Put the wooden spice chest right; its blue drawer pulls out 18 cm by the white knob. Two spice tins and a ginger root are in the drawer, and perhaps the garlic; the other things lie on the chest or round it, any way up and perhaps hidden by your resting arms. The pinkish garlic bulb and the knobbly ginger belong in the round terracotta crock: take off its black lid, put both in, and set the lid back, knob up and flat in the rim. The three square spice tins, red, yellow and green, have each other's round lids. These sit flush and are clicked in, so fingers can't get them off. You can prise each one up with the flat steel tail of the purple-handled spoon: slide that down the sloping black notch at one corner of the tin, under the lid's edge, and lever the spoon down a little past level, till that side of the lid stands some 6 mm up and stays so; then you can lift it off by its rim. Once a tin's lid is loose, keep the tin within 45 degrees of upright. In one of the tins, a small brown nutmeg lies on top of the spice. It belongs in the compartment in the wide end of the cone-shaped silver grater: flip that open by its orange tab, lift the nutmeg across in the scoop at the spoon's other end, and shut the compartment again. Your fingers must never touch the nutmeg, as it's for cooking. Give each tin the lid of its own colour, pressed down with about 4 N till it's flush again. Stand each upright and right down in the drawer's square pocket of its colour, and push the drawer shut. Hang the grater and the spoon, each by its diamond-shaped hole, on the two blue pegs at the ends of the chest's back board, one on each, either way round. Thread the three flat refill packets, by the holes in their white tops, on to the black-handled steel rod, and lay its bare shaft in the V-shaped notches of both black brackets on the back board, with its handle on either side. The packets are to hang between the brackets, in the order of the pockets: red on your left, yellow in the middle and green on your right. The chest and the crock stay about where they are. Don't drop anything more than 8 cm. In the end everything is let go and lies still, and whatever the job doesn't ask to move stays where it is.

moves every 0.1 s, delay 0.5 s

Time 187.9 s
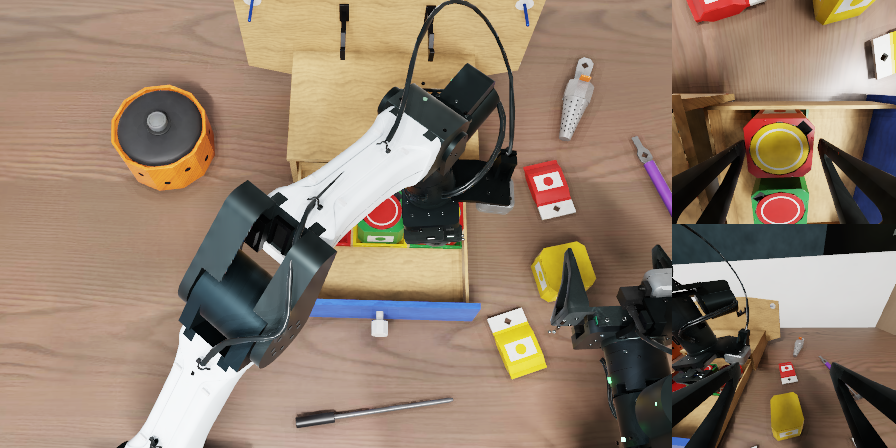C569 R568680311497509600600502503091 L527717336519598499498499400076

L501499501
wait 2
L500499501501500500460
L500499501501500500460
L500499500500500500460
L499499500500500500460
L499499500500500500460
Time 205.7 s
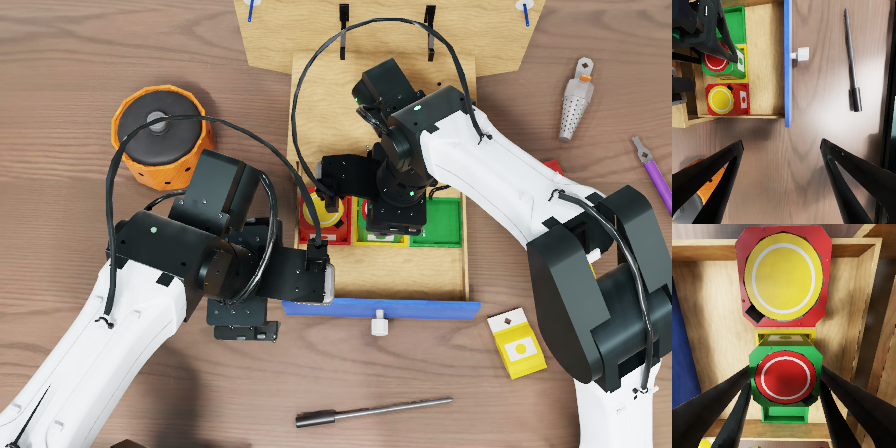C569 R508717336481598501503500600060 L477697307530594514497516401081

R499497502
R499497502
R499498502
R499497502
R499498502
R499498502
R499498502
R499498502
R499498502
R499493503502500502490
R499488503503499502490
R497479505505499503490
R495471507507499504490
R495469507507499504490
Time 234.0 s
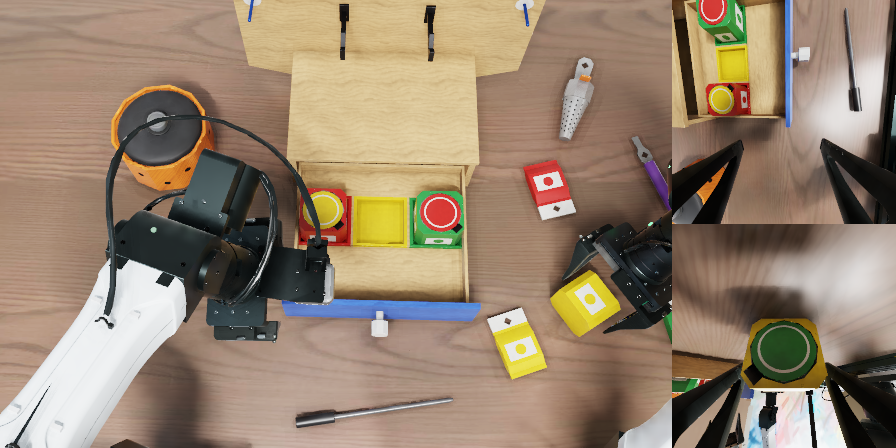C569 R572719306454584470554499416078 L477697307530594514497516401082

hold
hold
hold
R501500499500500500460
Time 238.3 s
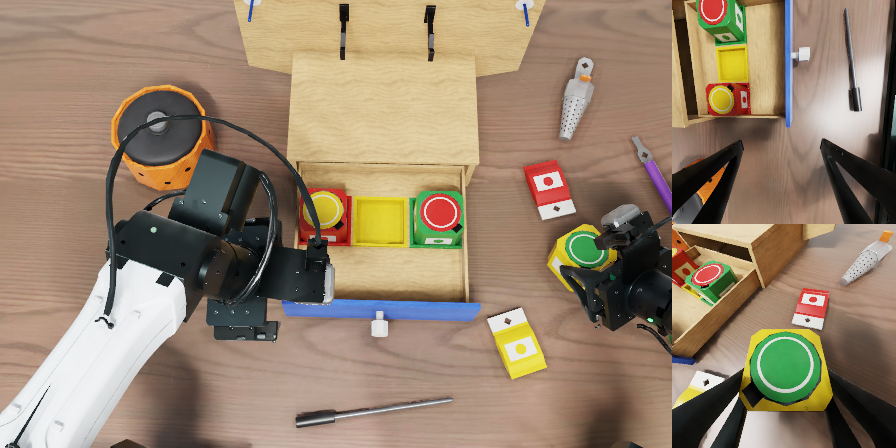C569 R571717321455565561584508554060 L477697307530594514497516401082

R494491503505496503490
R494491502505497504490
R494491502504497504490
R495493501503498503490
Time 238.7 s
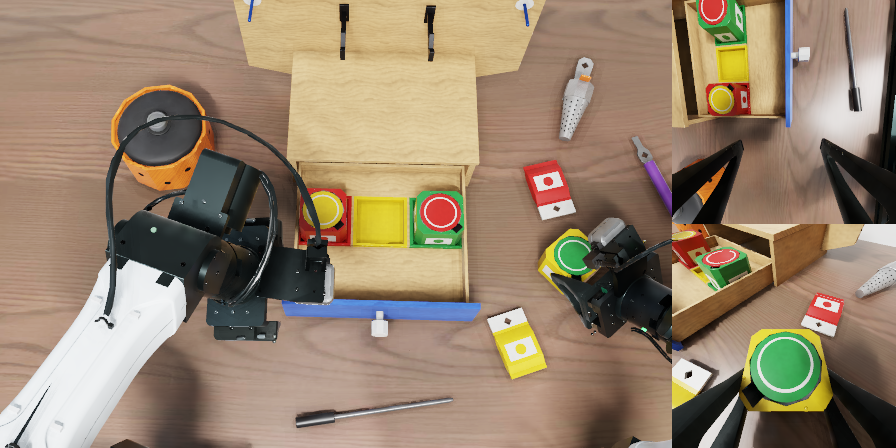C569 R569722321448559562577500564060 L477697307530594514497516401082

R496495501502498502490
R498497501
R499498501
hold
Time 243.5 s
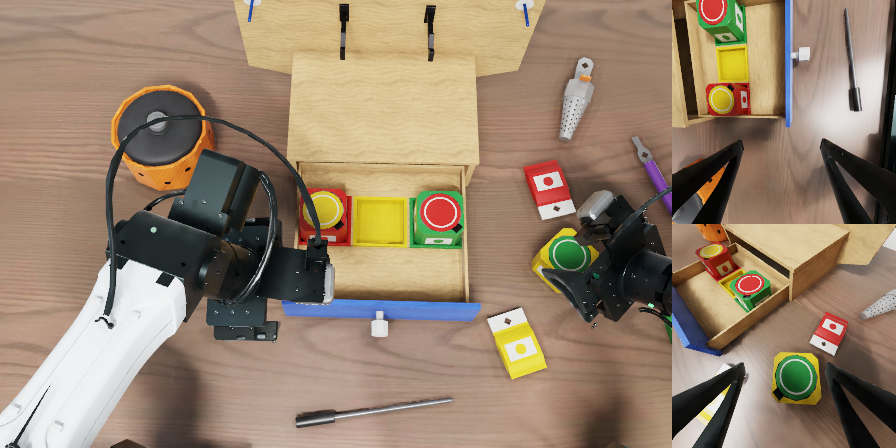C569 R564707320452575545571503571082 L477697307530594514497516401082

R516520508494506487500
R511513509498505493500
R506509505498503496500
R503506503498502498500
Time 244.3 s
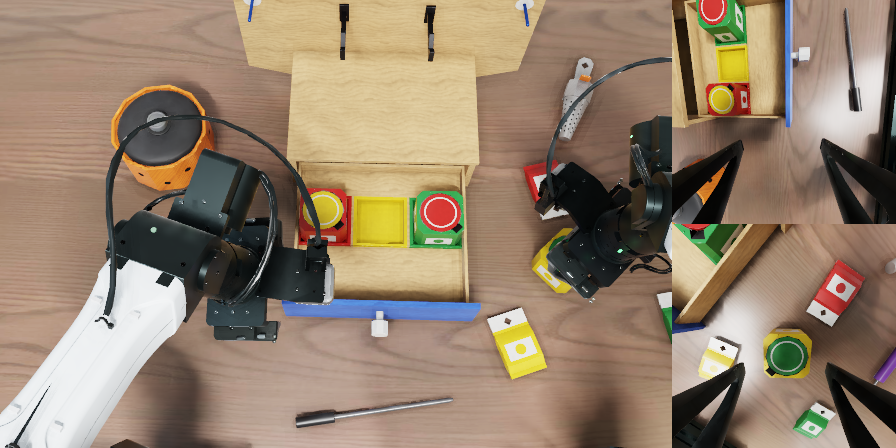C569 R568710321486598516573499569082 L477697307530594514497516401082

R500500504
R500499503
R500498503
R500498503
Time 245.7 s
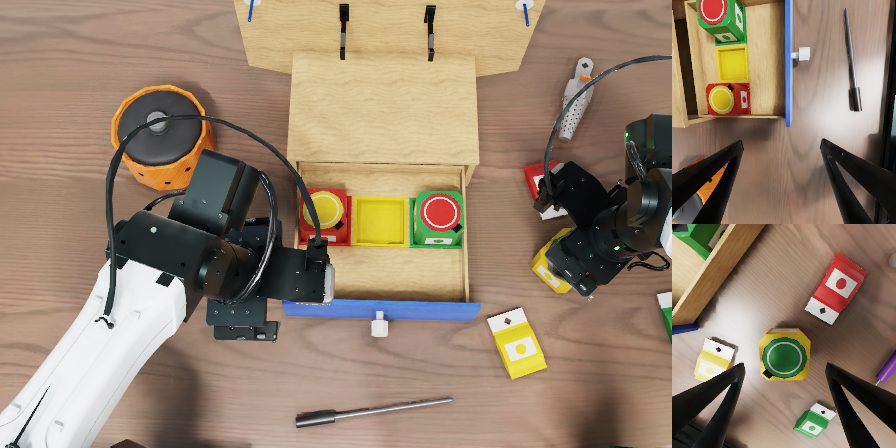C569 R568711322488598515574499568082 L477697307530594514497516401082

R499517488495500501500
R499519486495501501500
R499520486495501501500
R499517486495501501500
R499516488496500501500
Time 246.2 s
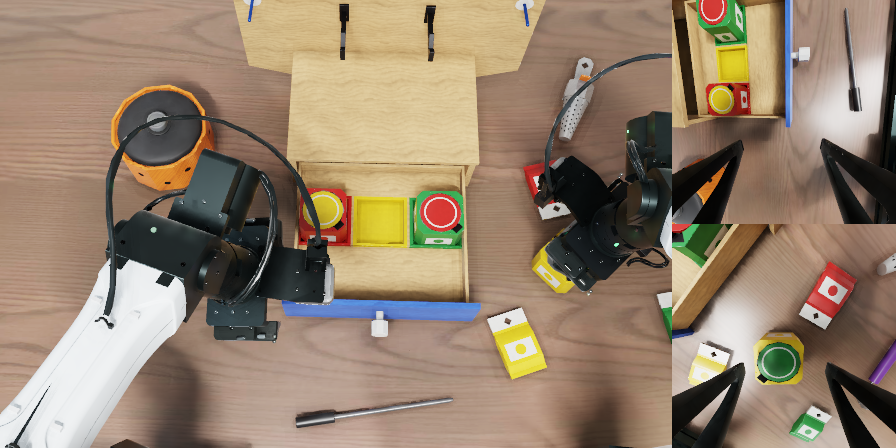C569 R568711324488598518573496568082 L477697307530594514497516401082

R498516490497500501500
R498516490497500501500
R498515487496500501500
R498512486495501501500
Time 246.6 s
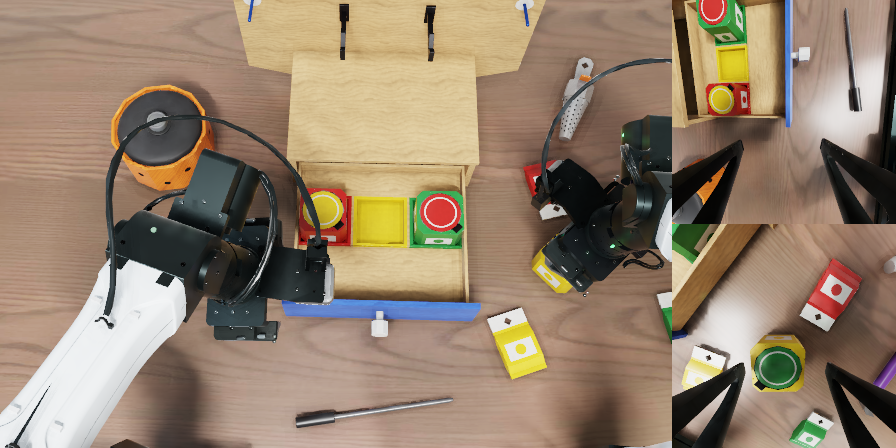C569 R568714324488598517574497568082 L477697307530594514497516401082

R498510487495501501500
R498510487495500501500
R499509487496500501500
R499509488496500501500
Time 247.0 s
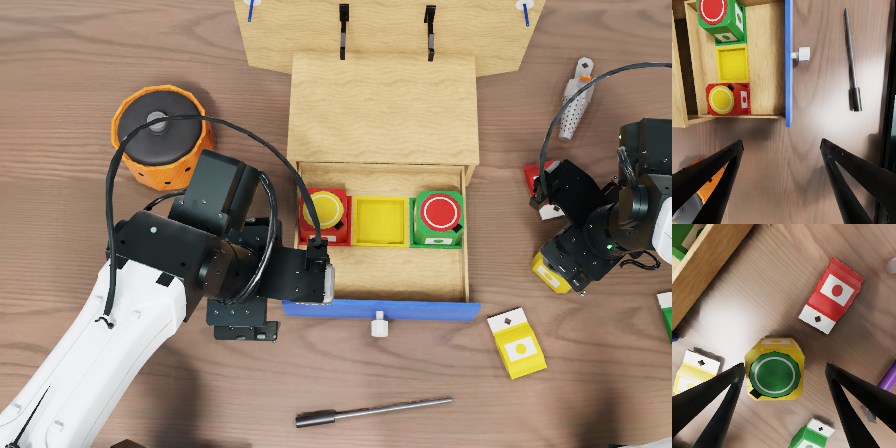C569 R568716325488598519574496568082 L477697307530594514497516401082

R499507489497500501500
R499504493
R499502496
hold
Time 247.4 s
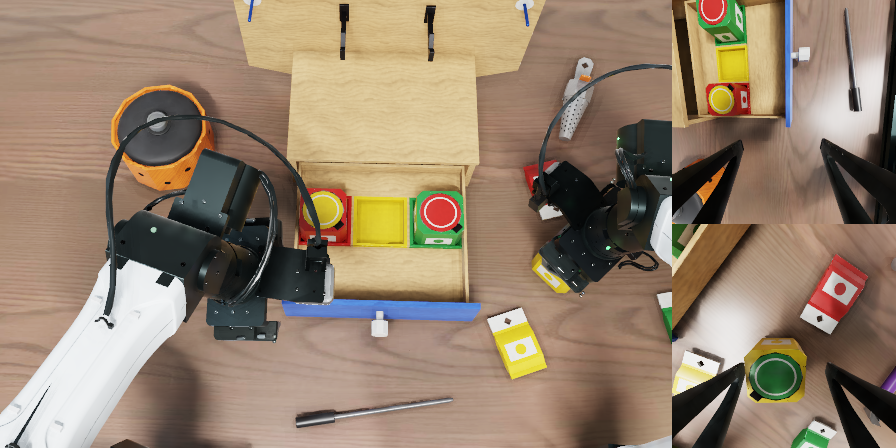C569 R568717325488598518574497567082 L477697307530594514497516401082

hold
hold
R500499500500500501460
R499499501500500501460
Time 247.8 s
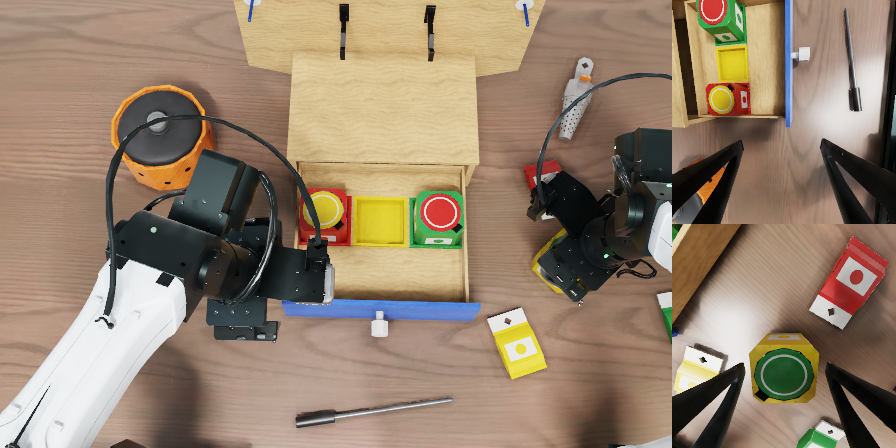C569 R568719322488598515574499567082 L477697307530594514497516401082

R499499501500500500460
R499499501500500500460
R500499501500500500460
R500499501500500500460
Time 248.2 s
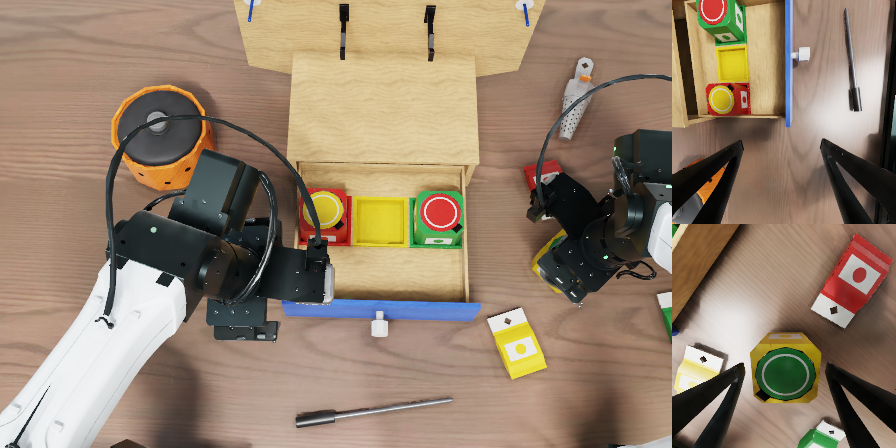C569 R568719322488598515574499567062 L477697307530594514497516401082

hold
hold
hold
hold
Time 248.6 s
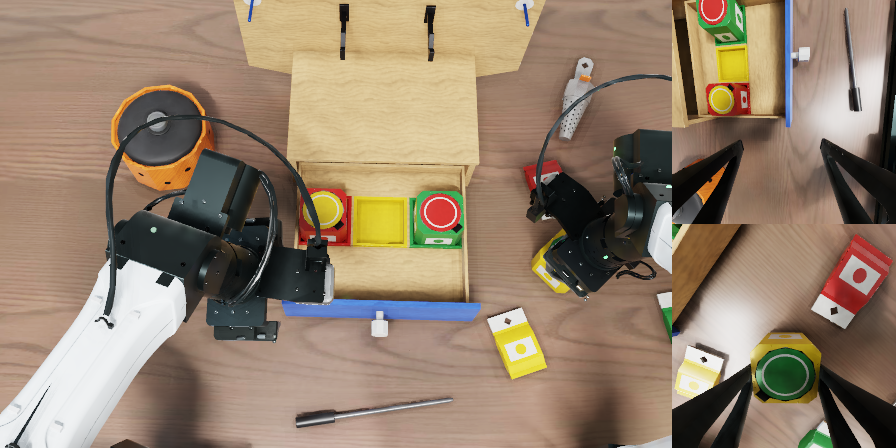C569 R567719322487598515574499567060 L477697307530594514497516401082

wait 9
R501492506503500500490 L501495504501500499500
R502485510505500499490 L503491508503499498500
R502477509505500499490 L495486508503499498500
R502469507505499499490 L487483507503499498500
R497461506505497498490 L477480504502500499500
R492455508506495498490 L473479501502502499500
R478452512506488496490 L475480501503504499500
R466452513505481495490 L480483501503505499500
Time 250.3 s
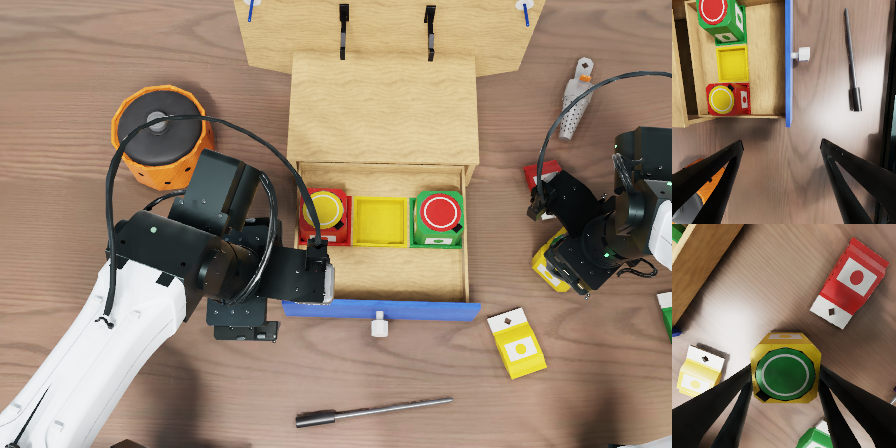C569 R568718322487598515574499567060 L477697307530594514498516401082

R455455515506477494490 L490487502504505499500
R452461517507476494490 L498490504504505498500
R446477517506476493490 L502491503504504498500
R442491518504476492490 L502491503503502498500
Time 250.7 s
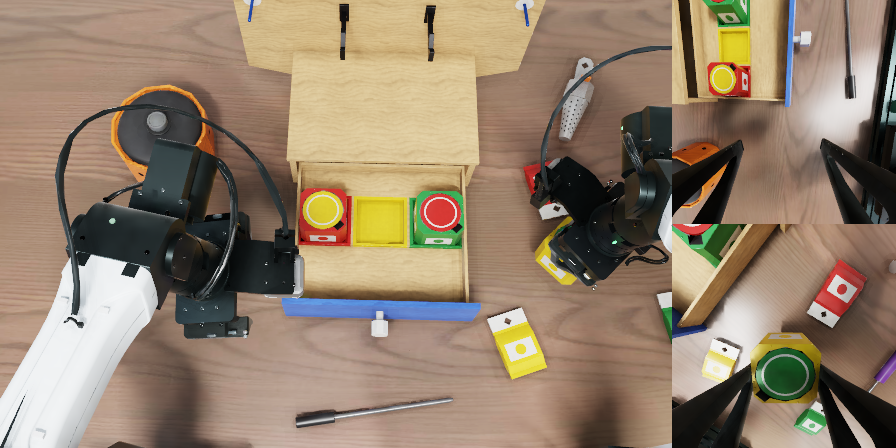C569 R565708323487598513572501569060 L468693306529595513502512401082

R440499517503476492490 L502492503503502498500
R440501517504476492490 L502492503503501498500
R441505519506477493490 L502493503
R440510521507476493490 L501496502
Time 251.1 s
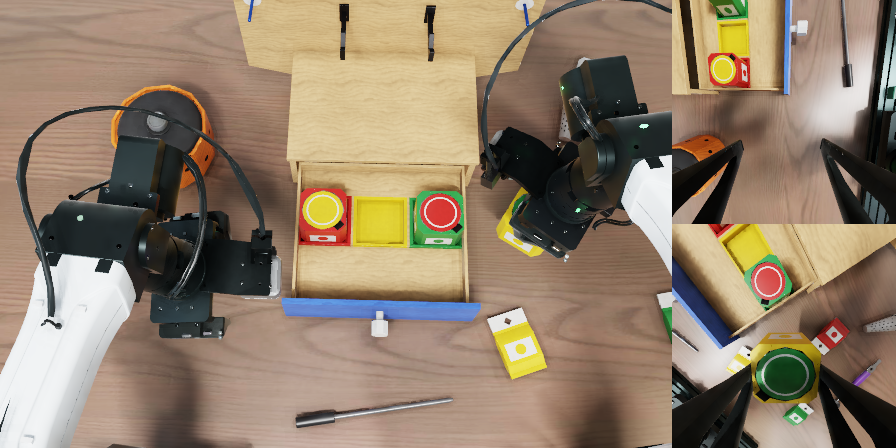C569 R546692328486598514550495587060 L464691306529595512499513401082

R453521515505480493490 L500498501
R465529509503483493490
R484530505502490494490
R494528505503494496490
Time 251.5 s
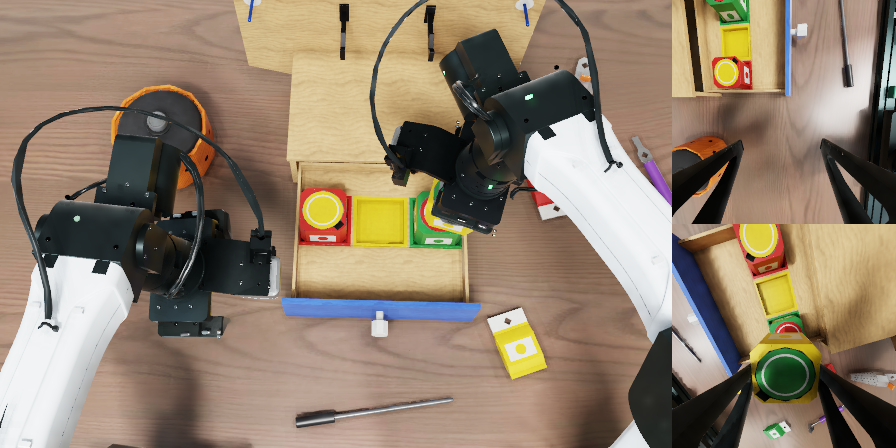C569 R523693333488599512524492597060 L464690307530594514498515401082

R500526504504497497490
R504530498501498496490
R506526494499498495490
R506518494499498495490
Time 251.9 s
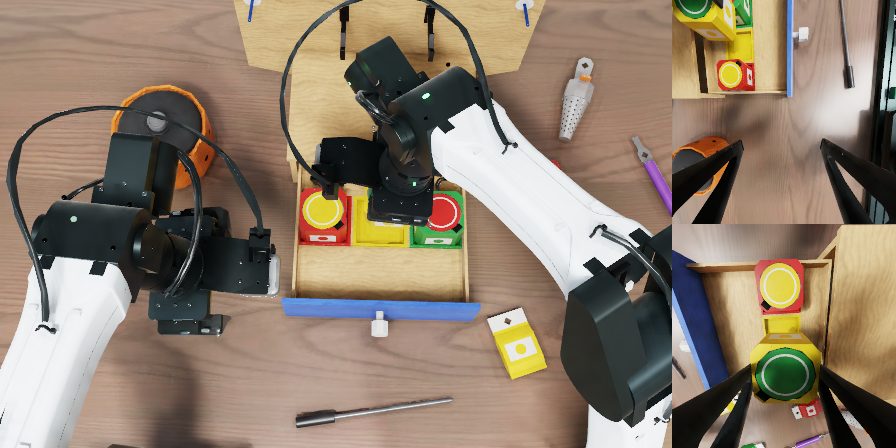C569 R508703335490599509505491599060 L464689307531594514498516401082

R506510496501498496490
R505508497501498496490
R506508496501499496490
R506507497501499496490
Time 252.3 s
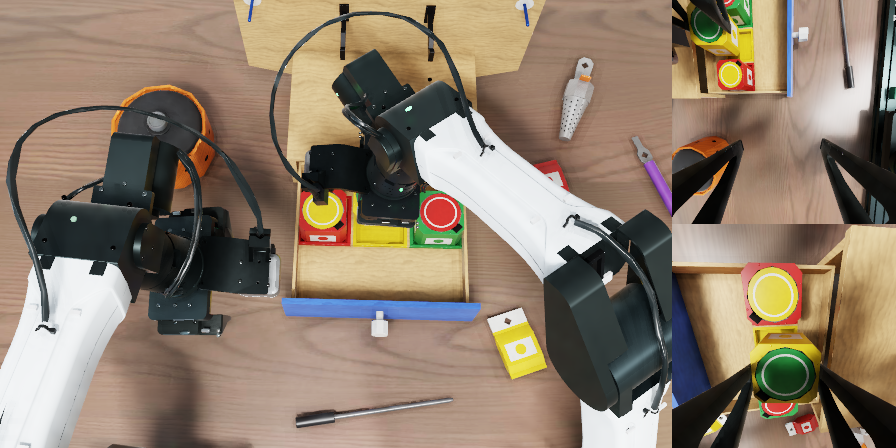C569 R507709337489599512504489599060 L464689307531594514498516401082

R505505497501499497490
R503501500
hold
hold
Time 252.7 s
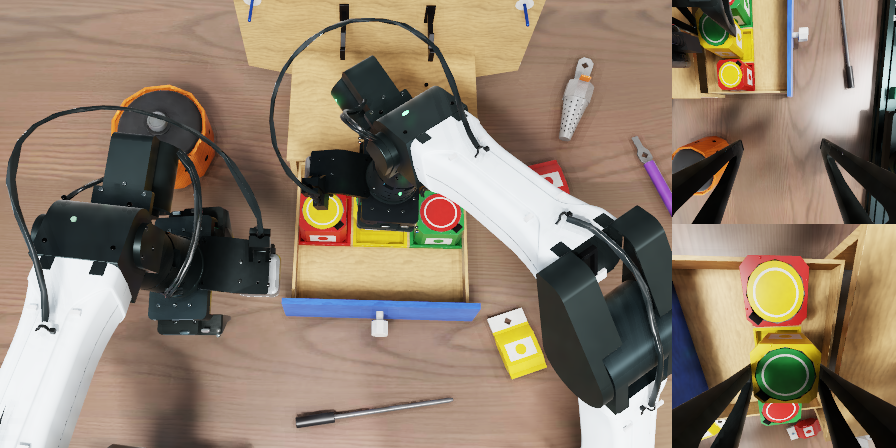C569 R507710337490599512504489599060 L464689307531594514498516401082

hold
hold
hold
hold
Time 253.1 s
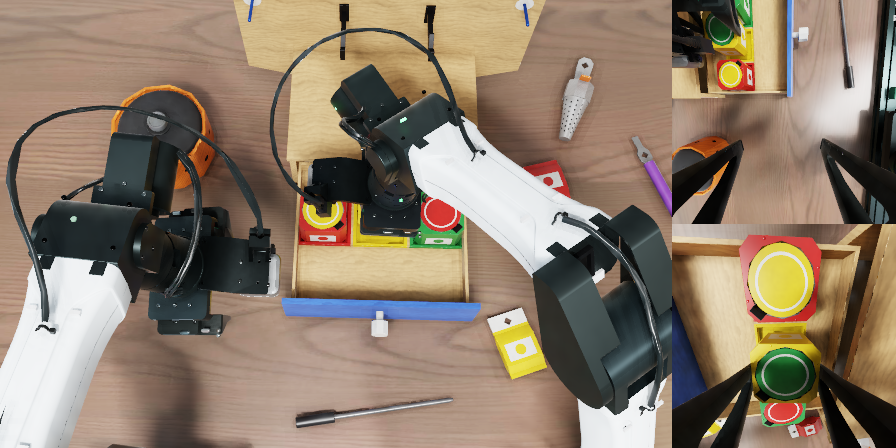C569 R508712336493599512503488599060 L464689307531594514498516401082

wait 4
R498501498
R497503497500500501490
R497502497
R497502497499500501490
R496503497
R496503496
R496505495498500502490
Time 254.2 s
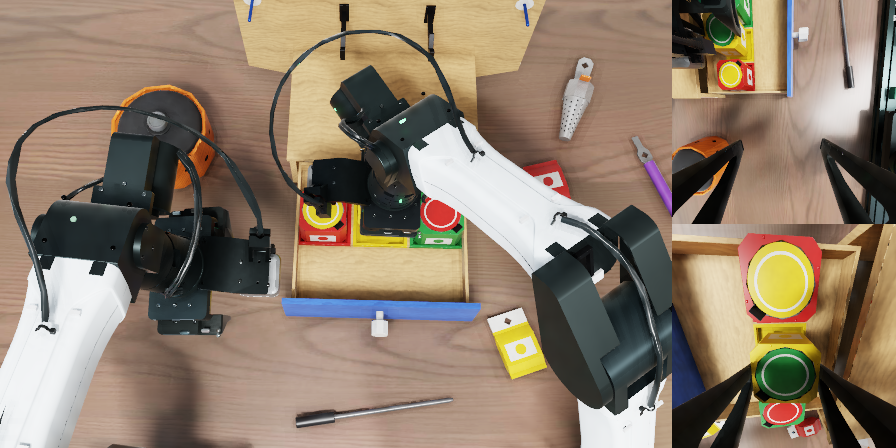C569 R508713336492599512502488599060 L464689307531594514498516401082

R495506495498500502490
R496504496498501503490
R496503496498501502490
R496502496498501502490
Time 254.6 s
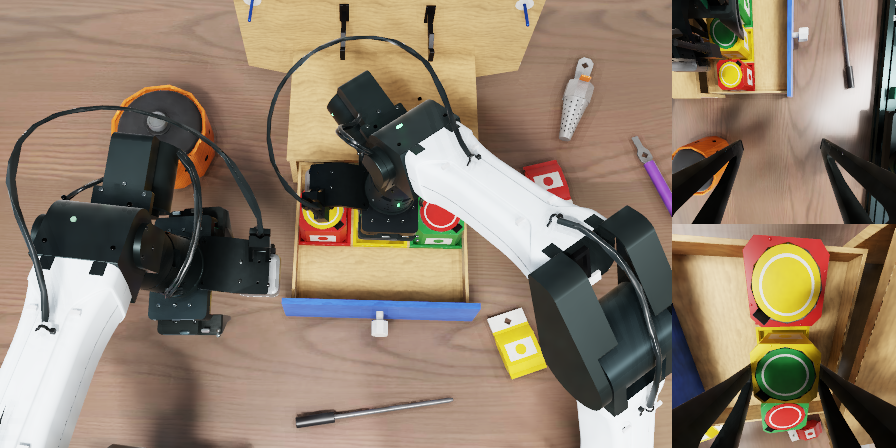C569 R507713335492599512502488599060 L464689307531594514498516401082

R496501496498501502490
R496501496498501502490
R496501496498501502490
R496501497498501502490
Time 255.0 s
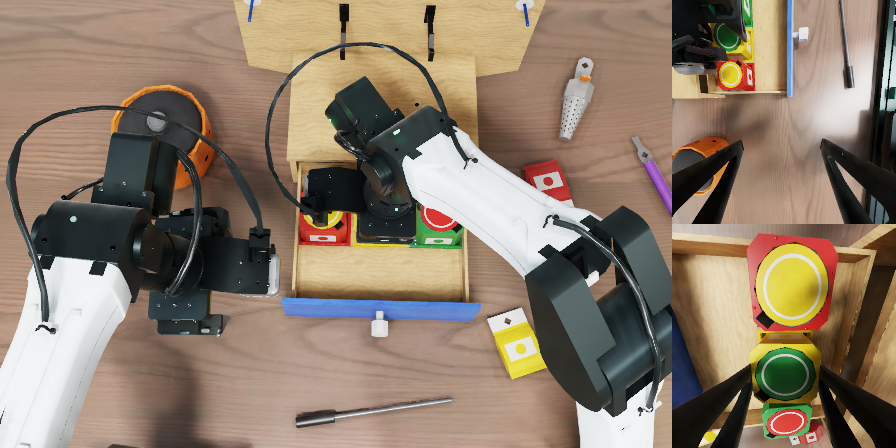C569 R507715335492599512501488599060 L464689307531594514498516401082

R497501497498500502490
R497501497
R497501497
R497501497
R497501497
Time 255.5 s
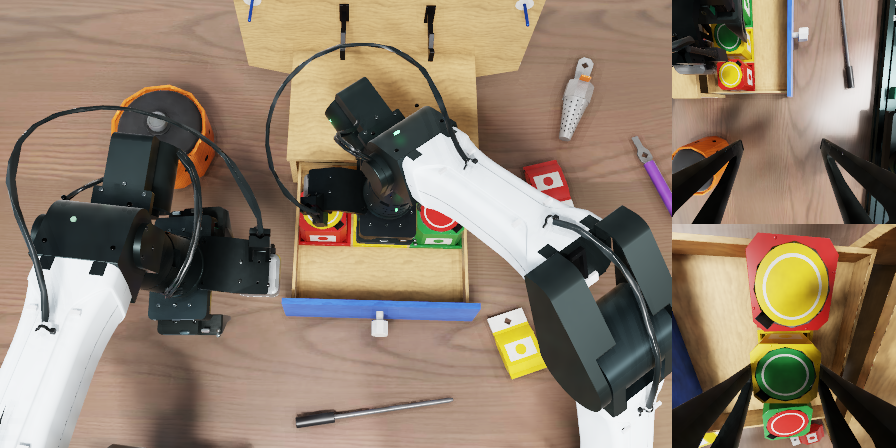C569 R507715335492599512502488599060 L464689307531594514498516401082

R497501497
R497501497
R497501497498500502523
R497501497498500502523
R497501497499500501520
R505501503502500497500
R506501503502500497500
R506501503502500497500
R506501503502500497500
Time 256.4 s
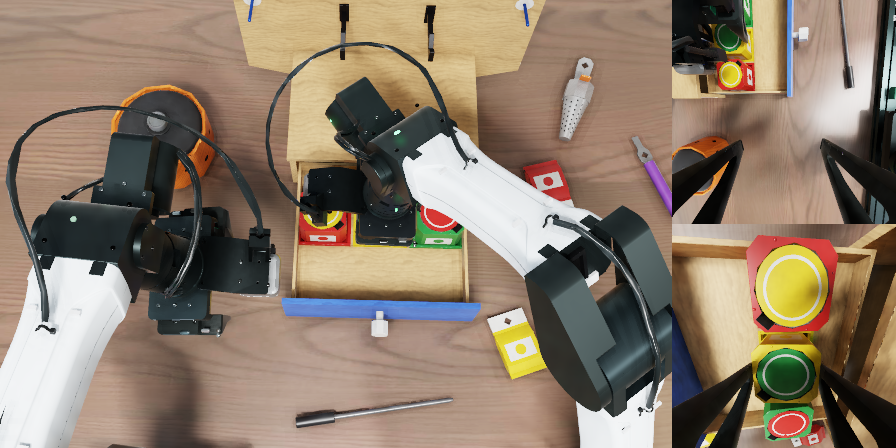C569 R506715334490599511502490599072 L464689307531594514498516401082

R506501503502500497500
R506500503502500497500
R505500503501500497500
R504499503
R502499503
R501498503
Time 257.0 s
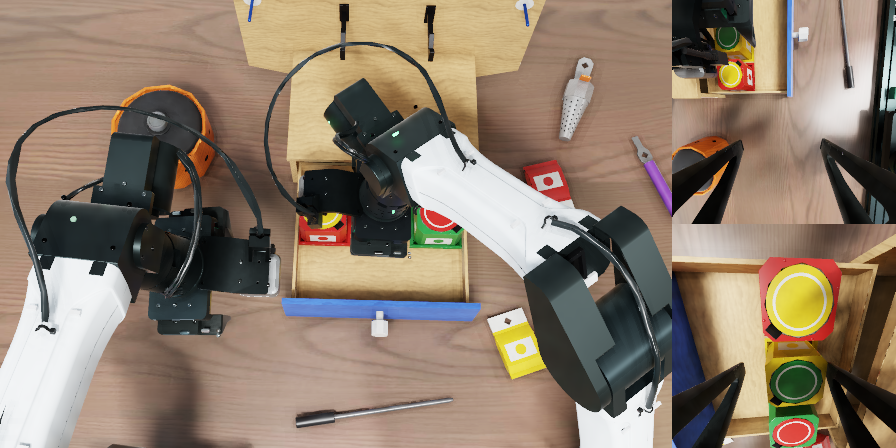C569 R504715333487599509502491600082 L464689307531594514498516401082

R500498503
R499498503
R499498503
R498498503
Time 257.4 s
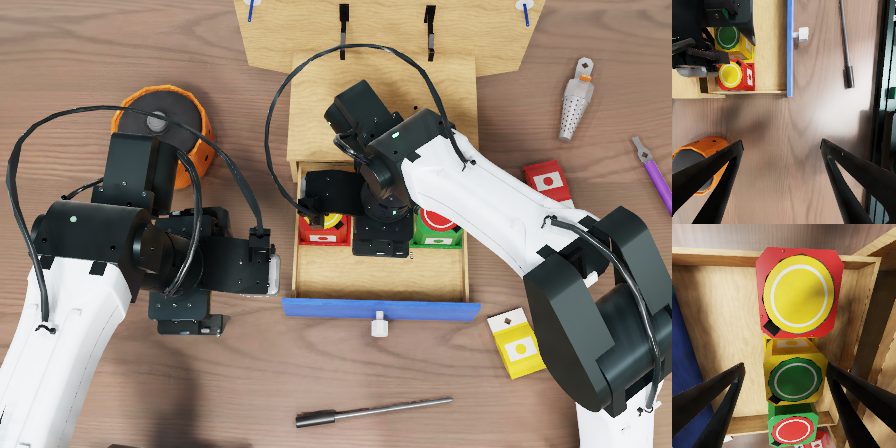C569 R505715333489599510502490599082 L464689307531594514498516401082

R498498503
R498498503
R499499502
hold
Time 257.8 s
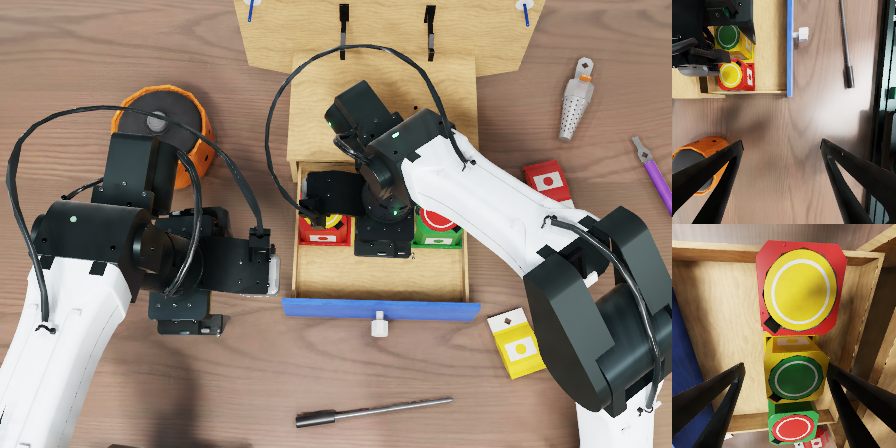C569 R506715333490599510502490599082 L464689307531594514498516401082

hold
hold
R500496501501500501500
R501492501502500501500
R499482504504500503500
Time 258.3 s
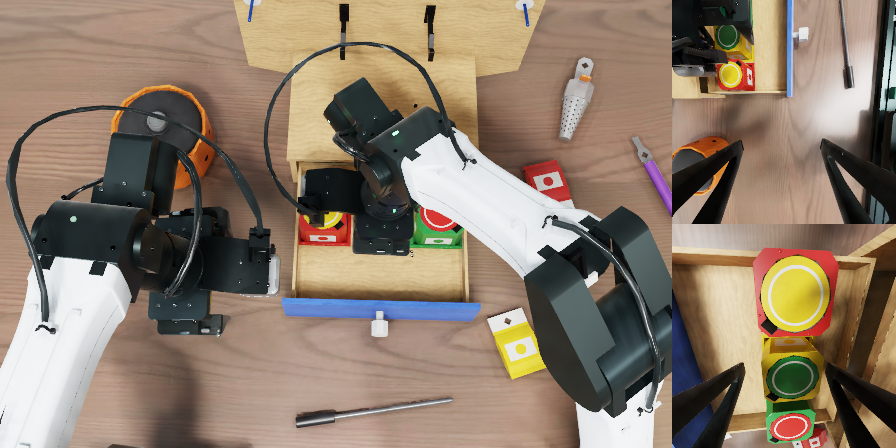C569 R505714334490599511502489599082 L464689307531594514498516401082

R496471506506500504500
R499464509507501505500
R503459511508502505500
R514465507505502503500
R524471503501502501500
R541475504501503500500
R552476508502504502500
R560476510504513503500
R564482505502521503500
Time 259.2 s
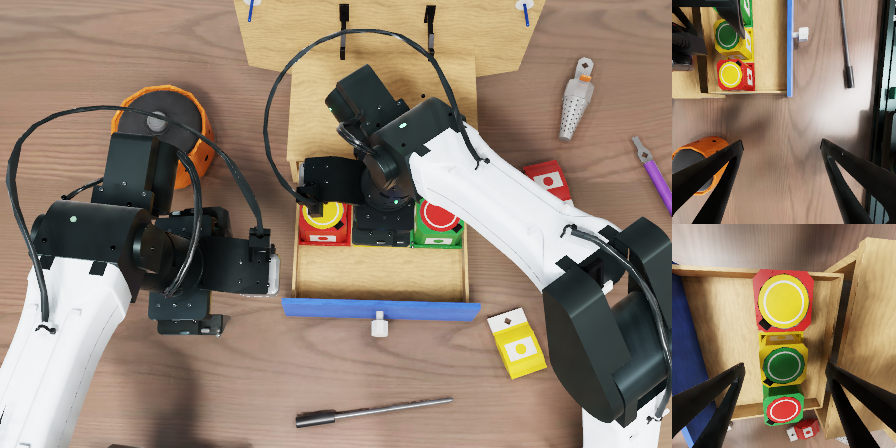C569 R505707335487598515503485599082 L464689307531594514498516401082

R560488500500529504493
R557491498500536506493
R553497498499541506500
R549501499498544506500
